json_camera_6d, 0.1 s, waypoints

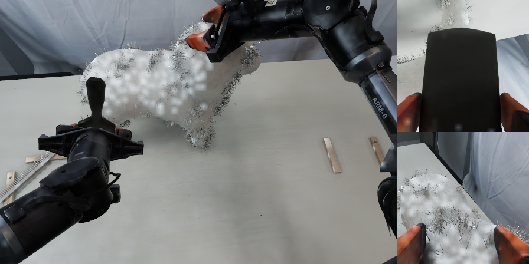R 8 -188 520, -77 -12 62, 46 -78 42, 59. L -194 2 549, -25 -32 92, -96 -7 -28, 68. Camera 701, 3 -56 -83
{"right": {"position": [0.008, -0.188, 0.520], "rotation": [-0.435, -0.612, -0.660, 0.462, -0.781, 0.420], "gripper": 0.059}, "left": {"position": [-0.194, 0.002, 0.549], "rotation": [-0.154, 0.946, 0.285, -0.957, -0.071, -0.282], "gripper": 0.068}}

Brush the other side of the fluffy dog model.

{"right": {"position": [0.005, -0.176, 0.530], "rotation": [-0.467, -0.617, -0.633, 0.438, -0.784, 0.440], "gripper": 0.060}, "left": {"position": [-0.199, -0.016, 0.567], "rotation": [-0.382, 0.871, 0.310, -0.885, -0.247, -0.396], "gripper": 0.028}}
